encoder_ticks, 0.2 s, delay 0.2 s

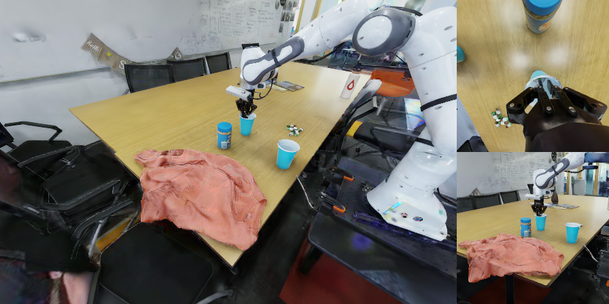R joints -9 41 2 -84 -3 126 90, 711 -95 111, -1 1 -100, 99 -13 -1, 19. Camera 257 697 565, 45 -65 -61, -80 -60 4
1942,2514,2072,1088,2018,3479,3068,19

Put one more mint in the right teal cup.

1926,2419,2059,999,2025,3478,3058,40
